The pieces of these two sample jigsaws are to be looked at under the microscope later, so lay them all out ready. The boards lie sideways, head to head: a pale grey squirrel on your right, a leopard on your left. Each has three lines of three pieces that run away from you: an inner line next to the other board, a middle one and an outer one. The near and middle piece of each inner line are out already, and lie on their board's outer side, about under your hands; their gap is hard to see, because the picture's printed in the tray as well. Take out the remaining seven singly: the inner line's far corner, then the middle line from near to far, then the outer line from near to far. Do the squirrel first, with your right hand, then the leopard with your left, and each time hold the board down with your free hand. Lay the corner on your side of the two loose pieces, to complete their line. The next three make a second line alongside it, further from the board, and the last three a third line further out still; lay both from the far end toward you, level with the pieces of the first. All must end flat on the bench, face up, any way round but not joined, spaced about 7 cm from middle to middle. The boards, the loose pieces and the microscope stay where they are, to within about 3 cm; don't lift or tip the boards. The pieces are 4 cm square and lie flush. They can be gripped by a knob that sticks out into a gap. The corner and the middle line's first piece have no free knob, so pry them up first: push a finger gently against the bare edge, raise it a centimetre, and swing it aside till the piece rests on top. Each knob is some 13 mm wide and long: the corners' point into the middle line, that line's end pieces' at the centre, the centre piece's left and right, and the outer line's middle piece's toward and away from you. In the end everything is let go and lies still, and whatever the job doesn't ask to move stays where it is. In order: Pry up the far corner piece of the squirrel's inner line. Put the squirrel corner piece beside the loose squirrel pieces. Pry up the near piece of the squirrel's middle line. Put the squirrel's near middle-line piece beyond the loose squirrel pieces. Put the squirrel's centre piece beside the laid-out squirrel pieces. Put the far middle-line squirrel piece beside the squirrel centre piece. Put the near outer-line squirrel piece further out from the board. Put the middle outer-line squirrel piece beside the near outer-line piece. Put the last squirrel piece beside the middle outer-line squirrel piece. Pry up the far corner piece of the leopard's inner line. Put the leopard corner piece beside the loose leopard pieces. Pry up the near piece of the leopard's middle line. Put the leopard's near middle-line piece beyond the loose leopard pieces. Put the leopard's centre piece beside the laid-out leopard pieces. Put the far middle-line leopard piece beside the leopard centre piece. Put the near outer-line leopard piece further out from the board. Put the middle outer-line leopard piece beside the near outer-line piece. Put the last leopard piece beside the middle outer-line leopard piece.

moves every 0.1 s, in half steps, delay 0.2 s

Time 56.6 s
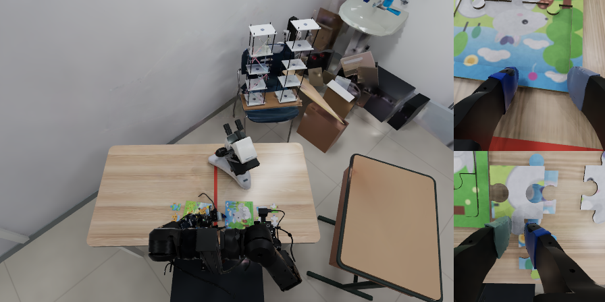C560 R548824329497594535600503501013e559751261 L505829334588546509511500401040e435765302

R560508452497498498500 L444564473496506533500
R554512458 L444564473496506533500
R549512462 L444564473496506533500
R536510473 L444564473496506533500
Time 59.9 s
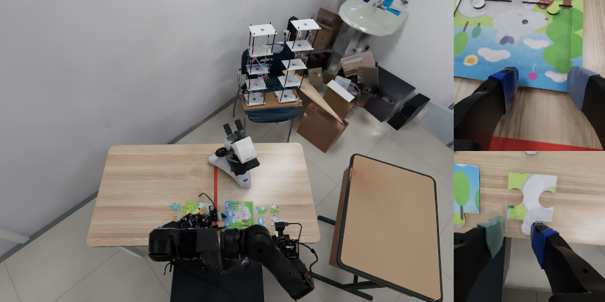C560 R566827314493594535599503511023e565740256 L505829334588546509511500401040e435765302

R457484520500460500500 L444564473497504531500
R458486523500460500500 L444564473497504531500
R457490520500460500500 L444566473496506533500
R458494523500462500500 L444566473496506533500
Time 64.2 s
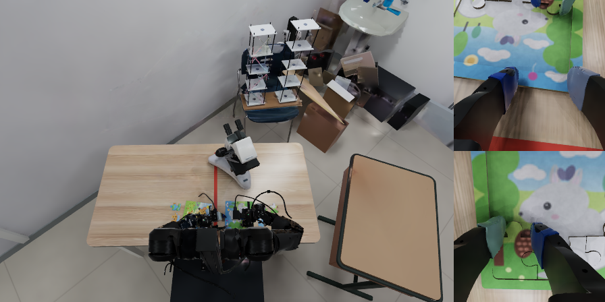C560 R521830335464593498501503600022e568749299 L505829334588546509511500401040e435765302

R507504500499500497493 L444564473496506533500
R507504500e504490512 L444564473496506533500
R504496500e507488511 L444564473496506533500
R502488501 L444566473496506533500
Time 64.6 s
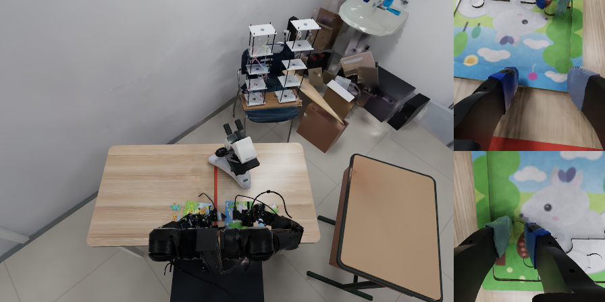C560 R521830335464593498501503600012e568749300 L505829334588546509511500401040e435765302

R502474501501500498504 L444564473496506533500
R502464501 L444564473496506533500
R499472502 L444566473498506534500
R499486506 L444564473498506534500
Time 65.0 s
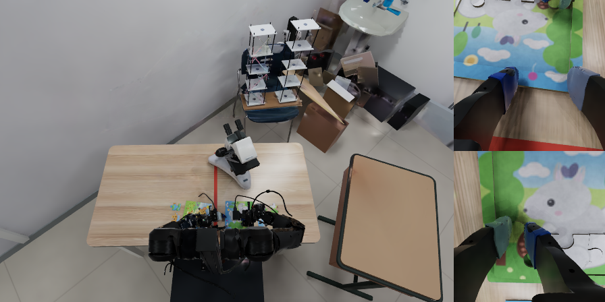C560 R522828334466594497501503600012e570747301 L505829334588546509511500401040e435765302

R500496504 L444564473496506533500
R500496504 L444564473496506533500
R500496504 L444566473496504533500
R500496504 L444566473497506531500
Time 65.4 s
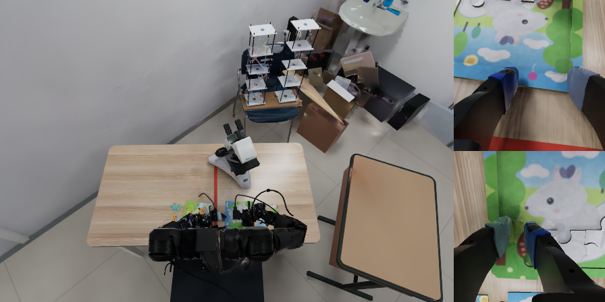C560 R522826334466594498501503600012e571745300 L505829334588546509511500401040e435765302

R498496503 L444564473497506531500
L444564473498506534500
L444564473498506534500
L444564473498506534500
L444564473496506533500
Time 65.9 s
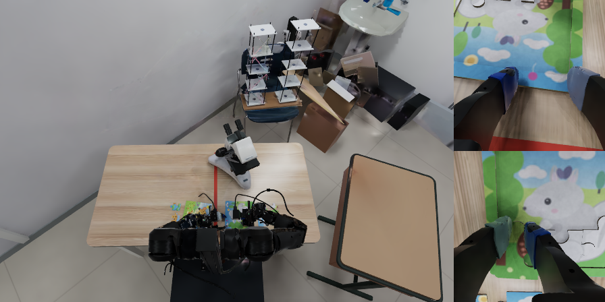C560 R521826334466594498501503600012e571745300 L505829334588546509511500401040e435765302

L444564473496506533500
R511498505500510500500 L444564473496506533500
R521498508500518500500 L444564473496506533500
R539498517500530500500 L444564473496506533500
R549500516498536499500 L444564473496506533500
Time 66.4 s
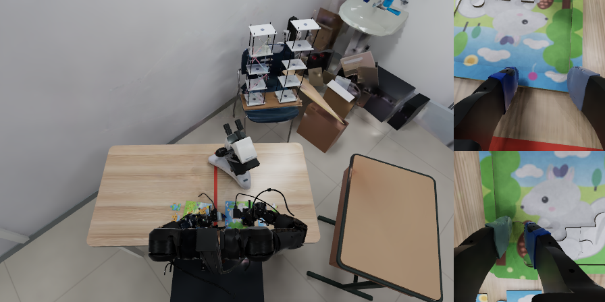C560 R522825335465594500505502600012e572744300 L505829334588546509511500401040e435765302

R560500521499538497500 L444564473496504533500
R563500520499538497500 L444564473496506533500
R562500522499538497500 L444564473496506533500
R562500522500538500500 L444564473496506533500
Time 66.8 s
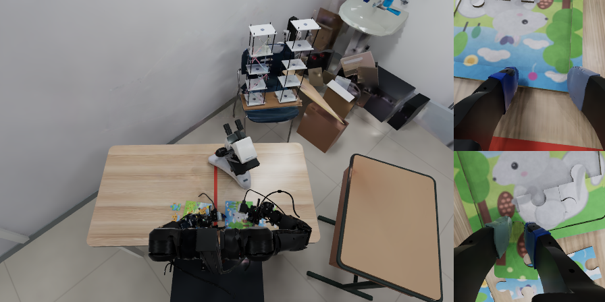C560 R533824341466594509533503595012e574741297 L505829334588546509511500401040e435765302

R562500522500538500500 L444564473496506533500
R562502522499538497500 L444566473496504533500
R561504523499538497500 L444564473497504531500
R562504522499538497500 L444564473496506533500
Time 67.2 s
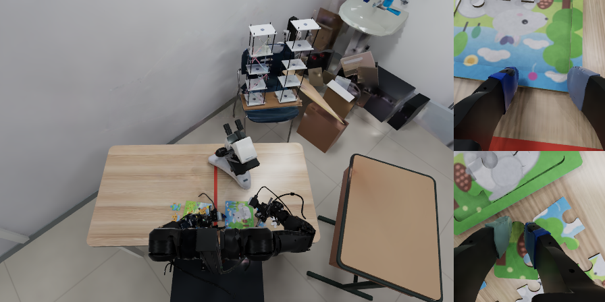C560 R543823345469594517554503584012e576739296 L505829334588546509511500401040e435765302

R563504520499538497500 L444564473496506533500
R563504520499538497500 L444564473496504533500
R563504520499538497500 L444564473496506533500
R562504522500538500500 L444564473497506531500
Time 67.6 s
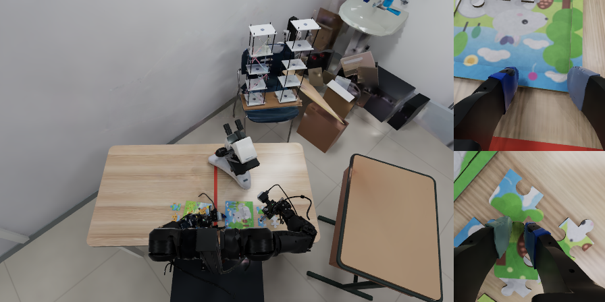C560 R555823350474594524574503567012e576739295 L505829334588546509511500401040e435765302

R559504522500538500500 L444566473497504531500
R559506522499538497500 L444566473496506533500
R555510525501538498500 L444564473498506534500
R555512525500538500500 L444564473498506534500
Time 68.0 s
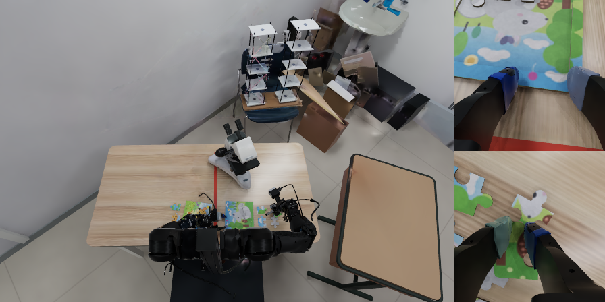C560 R569824355483594530591503542012e576740296 L505829334588546509511500401040e435765302

R534510514500524500500 L444564473496506533500
R527508514500520500500 L444566473496506533500
R527510514500522500500 L444564473496506533500
R531510514500524500500 L444564473496506533500
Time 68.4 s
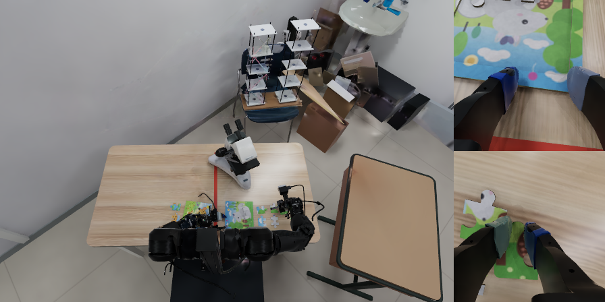C560 R577825358489594533597502525012e574742297 L505829334588546509511500401040e435765302

R518508509500516500500 L444564473496506533500
R512510507500512500500 L444566473496506533500
R510512506500512500500 L444566473496506533500
R513510506500514500500 L444564473496506533500
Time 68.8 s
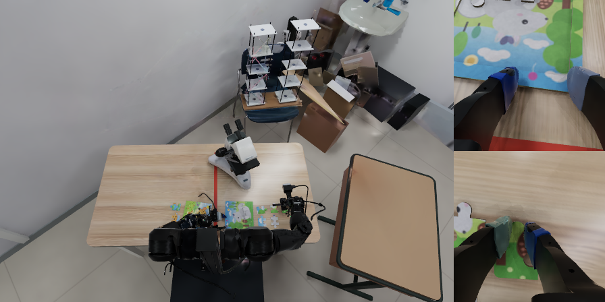C560 R582827360494594534599502512012e572744300 L505829334588546509511500401040e435765302

R510508506500512500500 L444564473498506534500
R505512503500506500500 L444564473498506534500
R500516500 L444564473496506533500
R497514501 L444564473497504531500
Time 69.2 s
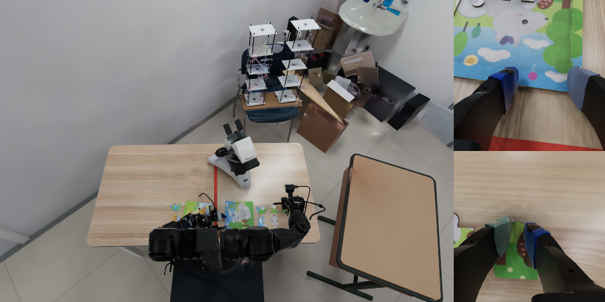C560 R585829361496594534600502504012e570746302 L505829334588546509511500401040e435765302

R497510501 L444564473497504531500
R497506501500500500514 L444564473496506533500
R498504499500500500510 L444564473496506533500
R499502497500500500505 L444564473497504531500
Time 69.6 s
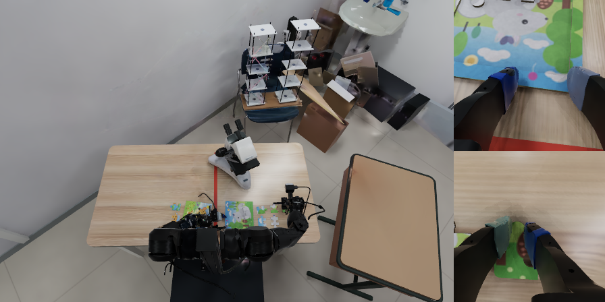C560 R585830362496594535600503503014e569747303 L505829334588546509511500401040e435765302

L444564473496504533500
L444566473496506533500
L444566473496506533500
L444564473496504533500
L444564473496506533500
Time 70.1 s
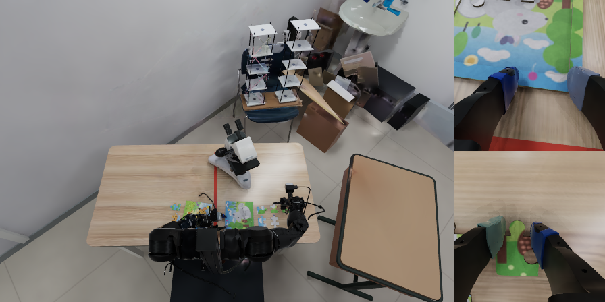C560 R585830362496594535600503503022e569747303 L505829334588546509511500401040e435765302

L444564473496506533500
L444564473497506531500
R500494500 L444564473497506531500
R500486500 L444564473496506533500
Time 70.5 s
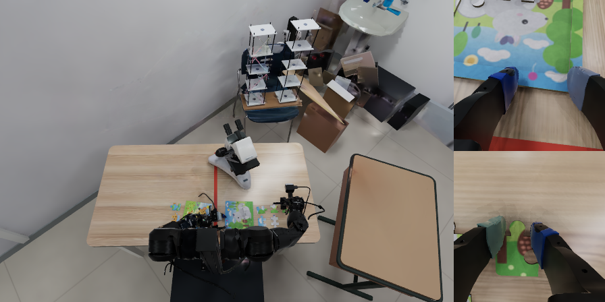C560 R585830362496594535600503503022e569747302 L505829334588546509511500401040e435765302

R486474492 L444564473498506534500
R470468484 L444564473498506534500
R449472476 L444564473496506533500
R439478469498496499500 L444564473496506533500
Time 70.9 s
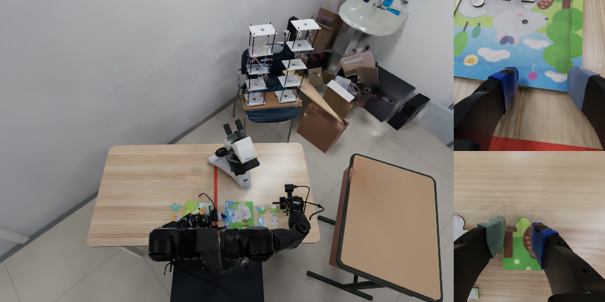C560 R583827361497594535600503503022e571745300 L505829334588546509511500401040e435765302

R445486471 L444564473496506533500
R445492471 L444564473496506533500
R441496470 L444564473496506533500
R438498471 L444564473496506533500
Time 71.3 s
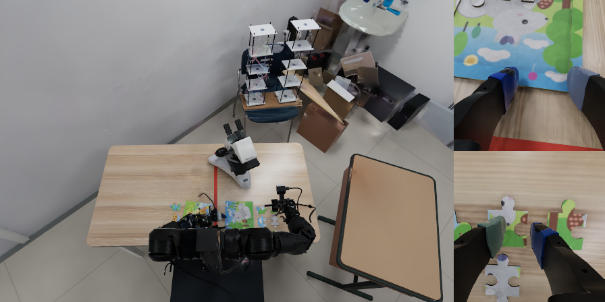C560 R571823356497594535600502504022e575741294 L505829334588546509511500401040e435765302

R435500472 L444566473496506533500
R435500472 L444564473497506531500
R437500473e490516482 L444564473496506533500
R432502470e488522481 L444564473498506534500
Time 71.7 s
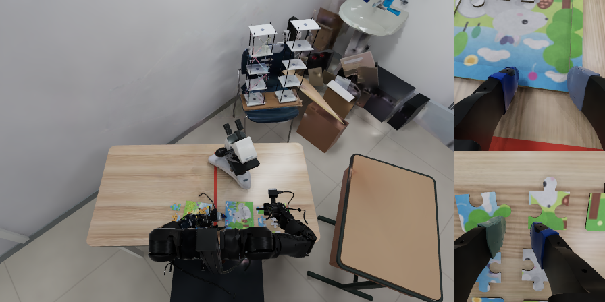C560 R560822351497594535600502503022e575741291 L505829334588546509511500401040e435765302

R430502469 L444564473498506534500
R433502471 L444564473496506533500
R437506473 L444564473497504531500
R441510473 L444564473497504531500
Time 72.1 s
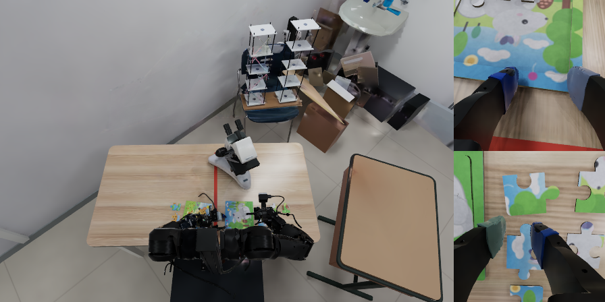C560 R548823346497594535600501504022e573745288 L505829334588546509511500401040e435765302

R447510475 L444566473496506533500
R460506480 L444564473496506533500
R469508486e479524480 L444564473496506533500
R474508489e477524476 L444564473496506533500
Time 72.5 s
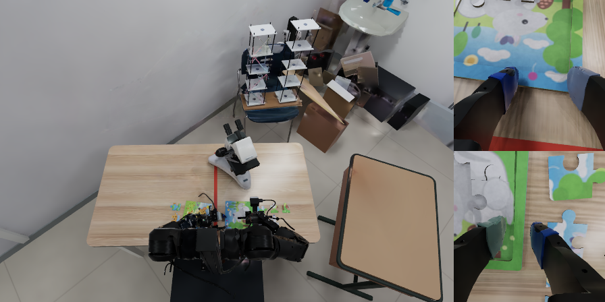C560 R538824342497594535600502504022e570749287 L505829334588546509511500401040e435765302

R477510488 L444566473496506533500
R483508490 L444564473496506533500
R487506494 L444564473496506533500
R495510497 L444564473496506533500
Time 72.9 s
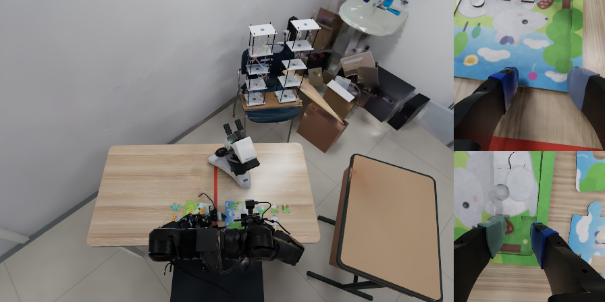C560 R533825339496594535600503505022e567753285 L505829334588546509511500401040e435765302

R498514496e481514481 L444564473496506533500
R501516498e479516477 L444564473496506533500
R499510497 L444564473496506533500
R502504497 L444564473496506533500
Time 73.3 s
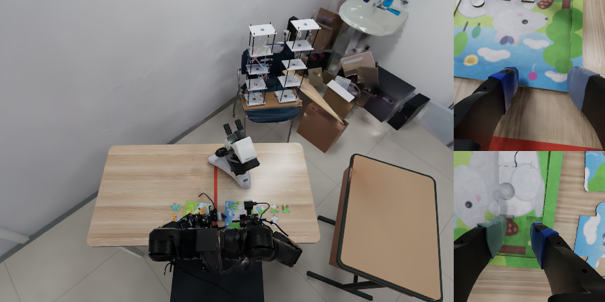C560 R531827339496594535600502506022e564755283 L505829334588546509511500401040e435765302

R502500501 L444566473498506534500
L444564473496506533500
L444564473496506533500
L444564473496506533500
L444564473496506533500
L444564473496506533500
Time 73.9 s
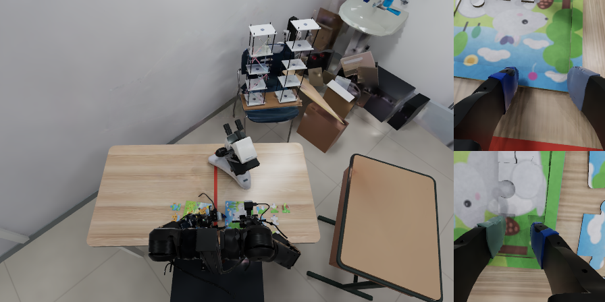C560 R531828339496594534600503504022e563756282 L505829334588546509511500401040e435765302

L444564473496506533500
R501508498 L444564473496506533500
R500516496500504500500 L444564473496506533500
R500516496 L444564473496506533500
R499512497e482512484 L444564473496506533500
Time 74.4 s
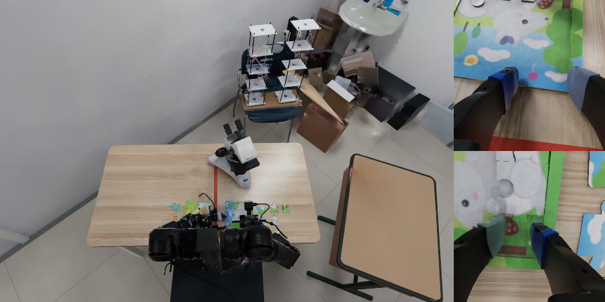C560 R532829338496594534600502504022e562756282 L505829334588546509511500401040e435765302

R500506500e483510482 L444564473496506533500
R499506494 L444564473498506534500
R500506493497502501486 L444564473496506533500
R499506494497500501486 L444566473496504533500
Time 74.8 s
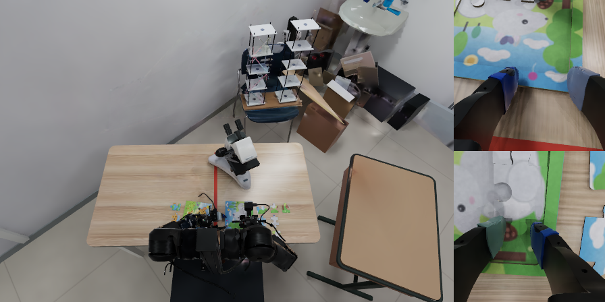C560 R532830339497593536600502503022e560758280 L505829334588546509511500401040e435765302

R500506496499500502493 L444566473497504531500
R501506494 L444564473497506531500
R501506494 L444564473496506533500
R501506494 L444566473498506534500
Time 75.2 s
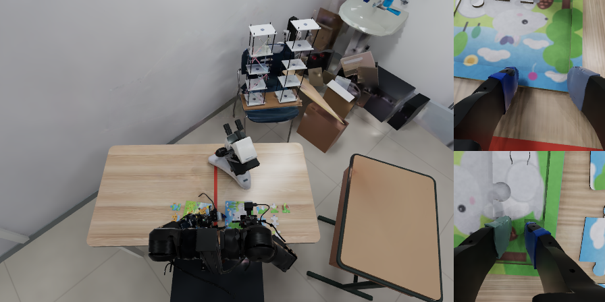C560 R532830339497593536600502503013e560758279 L505829334588546509511500401040e435765302

R501506494498500499504 L444564473498506534500
R501506494 L444564473498506534500
R502498497 L444566473496506533500
R503492499e492504490 L444566473496506533500
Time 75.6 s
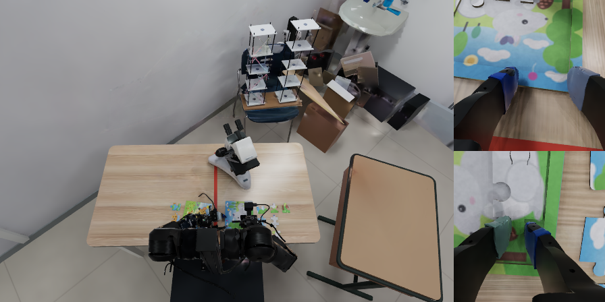C560 R532830339497593536600503503013e560758279 L505829334588546509511500401040e435765302

R500476500e493502484 L444564473496506533500
R498464499 L444564473498506534500
R497474501 L444566473498506534500
R502490501 L444564473496506533500
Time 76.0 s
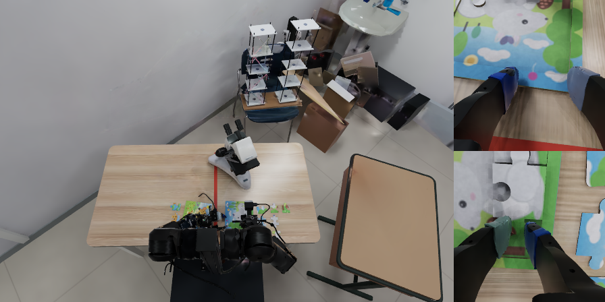C560 R531828338497594534600503503012e559758278 L505829334588546509511500401040e435765302

L444564473496504533500
L444566473496506533500
L444564473497506531500
L444564473497504531500
L444566473498506534500
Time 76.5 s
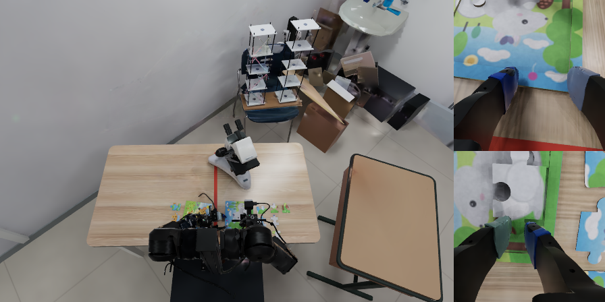C560 R531826339496594535600503503012e560757277 L505829334588546509511500401040e435765302

L444566473498506534500
L444564473496506533500
R521496496 L444564473498506534500
R542492493 L444564473498506534500
R564492492 L444564473496506533500
R572494490 L444566473497504531500
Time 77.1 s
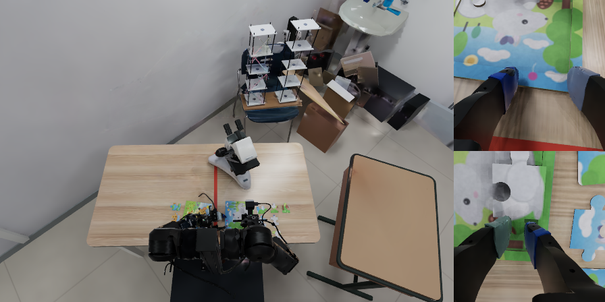C560 R534825338497594534600503503012e561756276 L505829334588546509511500401040e435765302

R570494489e522472476 L444564473497504531500
R572498486e518472478 L444564473496506533500
R575502485 L444564473498506534500
R580502484 L444566473498506534500
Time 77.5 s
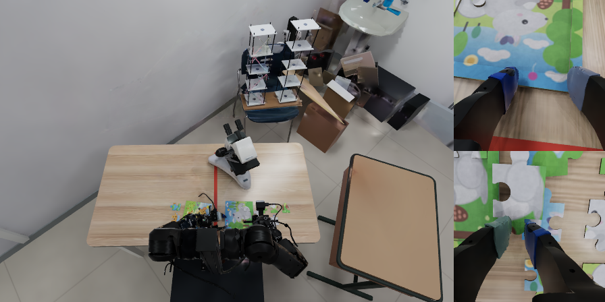C560 R546824337496594535600503503012e567750273 L505829334588546509511500401040e435765302

R552500492 L444564473496506533500
R551500489 L444564473496506533500
R558502489 L444564473496506533500
R581502487 L444566473496506533500
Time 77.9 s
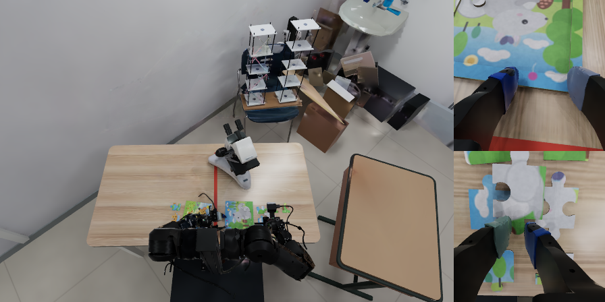C560 R559824334496594535600503503012e570745271 L505829334588546509511500401040e435765302

R553500490 L444564473496506533500
R552504492 L444564473496506533500
R552508492 L444564473496506533500
R563510489499500497500 L444564473496506533500
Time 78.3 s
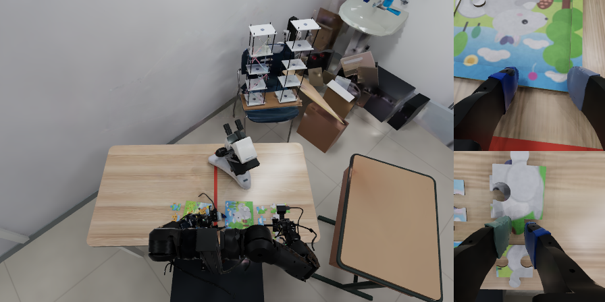C560 R570824332496594535600503503012e573741270 L505829334588546509511500401040e435765302

R546508493 L444564473496506533500
R534510498 L444564473496506533500
R528510501 L444566473496506533500
R521512501 L444564473496506533500
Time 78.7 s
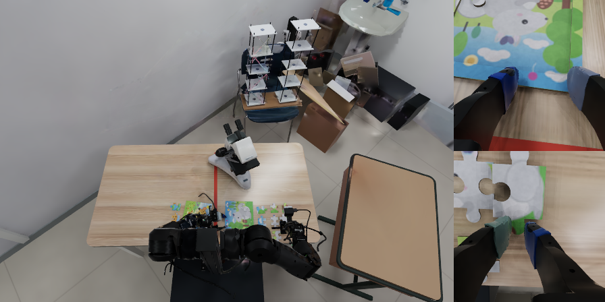C560 R580826330497594534600502504012e574740271 L505829334588546509511500401040e435765302

R514512499 L444564473496506533500
R510510499 L444566473498506534500
R507508500 L444564473498506534500
R502512501 L444564473496506533500
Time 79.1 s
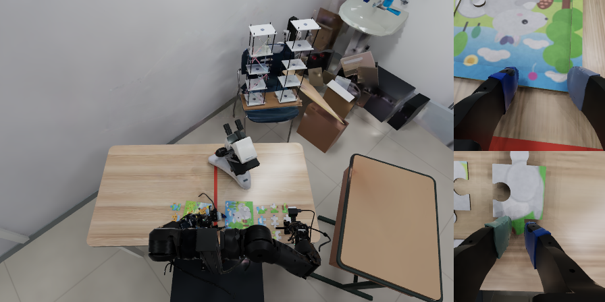C560 R584828330497594534600502503012e574741273 L505829334588546509511500401040e435765302

R499516502 L444564473497506531500
R494514501 L444564473497504531500
R494510501 L444566473496506533500
R494504501501500503514 L444564473498506534500
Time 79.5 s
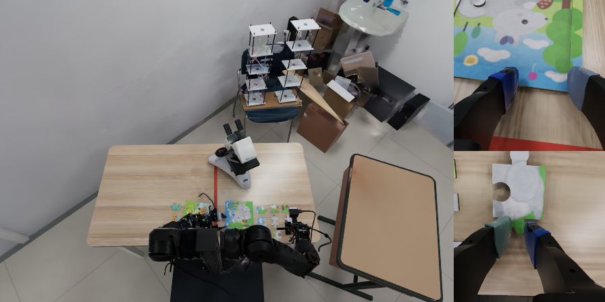C560 R586830330497594534600502503012e573742273 L505829334588546509511500401040e435765302

R496502502501500503510 L444564473498506534500
R496502502502500501505 L444564473496506533500
L444564473497504531500
R494502501 L444564473497504531500
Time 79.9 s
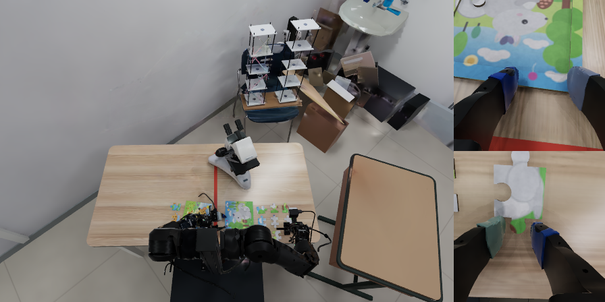C560 R586830330497594534600502503023e573743274 L505829334588546509511500401040e435765302

R496502500 L444564473496506533500
L444564473496506533500
L444566473496504533500
L444564473496504533500
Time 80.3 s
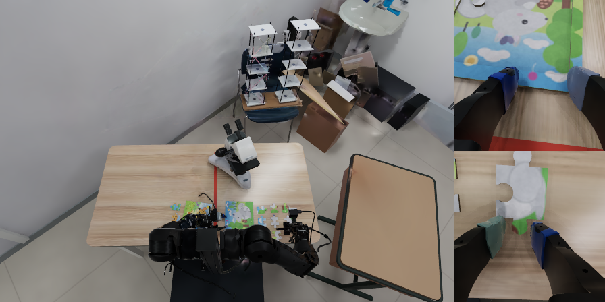C560 R585830330496594535600503503023e573743274 L505829334588546509511500401040e435765302

L444564473496506533500
R500492500 L444564473497506531500
R500484500 L444566473497504531500
R492478502498490499500 L444566473496506533500
R486478508498480499500 L444564473498506534500
R469478516500470500500 L444564473498506534500
R458480519498464499500 L444564473496506533500
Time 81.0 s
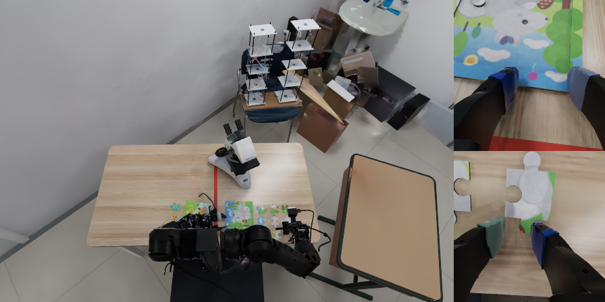C560 R583828331495594535600503507023e574741273 L505829334588546509511500401040e435765302

R448484520498462499500 L444564473496506533500
R447484526500462500500 L444566473496506533500
R445486527500460500500 L444566473496506533500
R445488527501460498500 L444564473496506533500
